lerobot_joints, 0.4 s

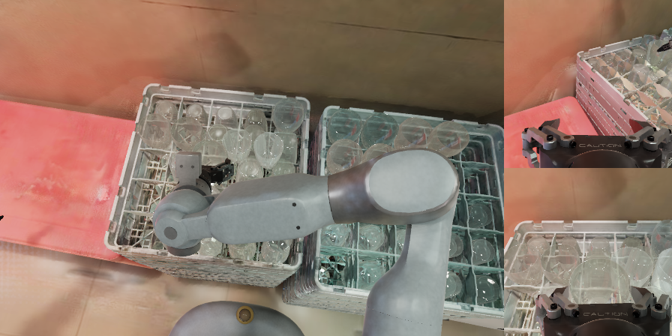R joints -137 -86 100 106 146 19 77, 488 120 877, 68 4 -73, 6 -100 0, 86. L joints 117 -38 -107 -93 -37 27 77, 297 553 944, 68 -43 -59, -50 -86 5, 101. Camera 168 -29 1667, 36 5 -93, 13 -99 0
{"right_j1.pos": -136.6, "right_j2.pos": -86.0, "right_j3.pos": 100.0, "right_j4.pos": 106.1, "right_j5.pos": 145.5, "right_j6.pos": 18.6, "right_j7.pos": 76.7, "right_grip.pos": 85, "left_j1.pos": 117.2, "left_j2.pos": -38.4, "left_j3.pos": -106.8, "left_j4.pos": -93.4, "left_j5.pos": -37.1, "left_j6.pos": 27.0, "left_j7.pos": 77.4, "left_grip.pos": 100}

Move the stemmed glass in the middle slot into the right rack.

{"right_j1.pos": -128.2, "right_j2.pos": -82.8, "right_j3.pos": 107.2, "right_j4.pos": 106.4, "right_j5.pos": 153.2, "right_j6.pos": 10.7, "right_j7.pos": 78.9, "right_grip.pos": 73, "left_j1.pos": 117.2, "left_j2.pos": -38.4, "left_j3.pos": -106.8, "left_j4.pos": -93.4, "left_j5.pos": -37.1, "left_j6.pos": 27.0, "left_j7.pos": 77.4, "left_grip.pos": 100}
